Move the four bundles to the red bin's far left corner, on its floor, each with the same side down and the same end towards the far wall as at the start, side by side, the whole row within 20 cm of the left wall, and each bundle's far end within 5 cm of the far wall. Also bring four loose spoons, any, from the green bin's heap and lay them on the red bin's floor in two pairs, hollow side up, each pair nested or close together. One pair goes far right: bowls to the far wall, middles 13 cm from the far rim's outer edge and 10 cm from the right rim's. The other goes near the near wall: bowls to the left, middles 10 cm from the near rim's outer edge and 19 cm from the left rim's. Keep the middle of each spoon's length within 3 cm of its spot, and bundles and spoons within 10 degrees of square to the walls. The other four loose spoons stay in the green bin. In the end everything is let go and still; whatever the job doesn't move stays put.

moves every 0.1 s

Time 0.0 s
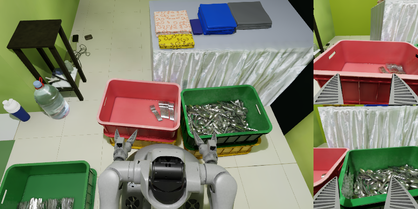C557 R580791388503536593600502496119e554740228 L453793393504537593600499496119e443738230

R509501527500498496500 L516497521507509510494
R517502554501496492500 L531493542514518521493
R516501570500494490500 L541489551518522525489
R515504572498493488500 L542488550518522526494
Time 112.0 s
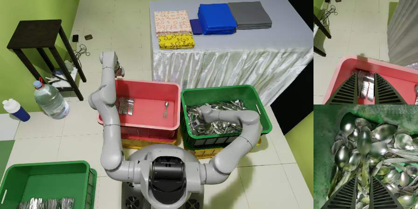C557 R599848418525597507461503592029e623719357 L432775494494589545599500514039e429687379

R503524500500500500495
R501516499
R500509500
R500505501
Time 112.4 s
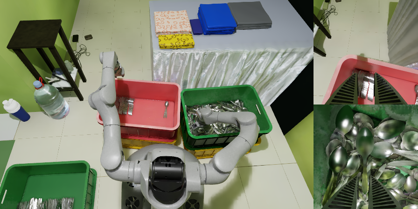C557 R600854417525597506461504592025e622722357 L432775494494589545599500514039e429687379

R499503502
R499503502
R499502502500500501495
R499502501500500501494
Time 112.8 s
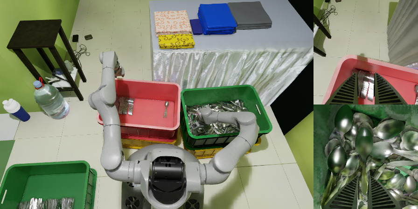C557 R600854418524597507461504592020e622723357 L432775494494589545599500514039e429687379

R499501500500500500494
R500501499500500500494
R500501498500500500494
R501501498500500500495
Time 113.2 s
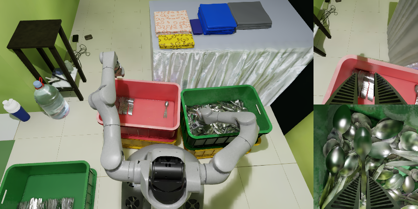C557 R599854418524597507461503592013e622723357 L432775494494589545599500514039e429687379

R501501498499500500495
R501501498499500500495
R501501498500501500495
R500488498500501499507
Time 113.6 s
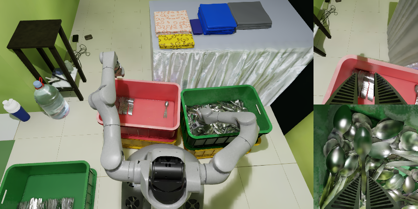C557 R599854417524597507461503592012e622722357 L432775494494589545599500514039e429687379

R499476498
R498467502
R499466503e509486493
R500478503e507493494
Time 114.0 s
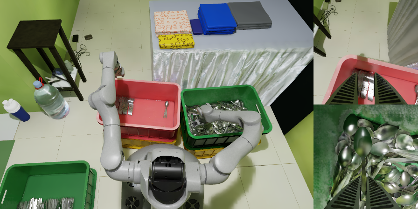C557 R599844416525597506461504592012e624718356 L432775494494589545599500514039e429687379

R500491504
R500497503
R500497504
R500497504
R500497504
R500497503
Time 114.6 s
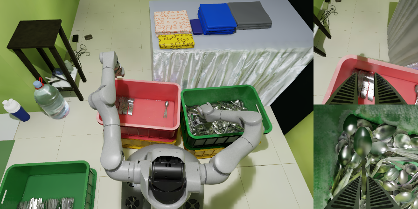C557 R599843417525597506461504592012e625718355 L432775494494589545599500514039e429687379

R500498502
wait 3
L499501500e498500499
L496503501501499497500e496502499
L493506504502497494500e493505498
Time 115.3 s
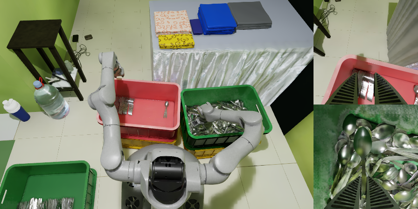C557 R599842417525597507461504592012e625717355 L432775494496589545599497514039e428688378

L488508506503495492500e492509498
L483508509504494490500e490513498
L477507512506493488500e488516497
L472506513507492487500e485519496
